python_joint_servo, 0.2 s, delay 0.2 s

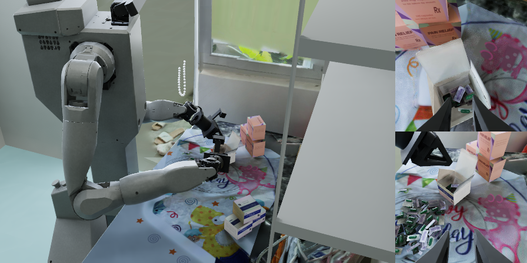R joints 2 -25 12 109 1 -20 69, 456 -67 174, 13 89 -44, 99 -15 0, 25. L joints -19 2 -17 -124 32 51 -51, 447 142 134, 68 17 -71, 25 -97 1, 22. Camera 513 -1538 1311, -8 82 -56, 100 10 0
right.servo_j([0.043, -0.443, 0.217, 1.897, 0.013, -0.352, 1.212])
right.gripper.move(0.025)
left.servo_j([-0.333, 0.035, -0.288, -2.163, 0.554, 0.886, -0.889])
left.gripper.move(0.022)

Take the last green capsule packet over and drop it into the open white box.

finish()
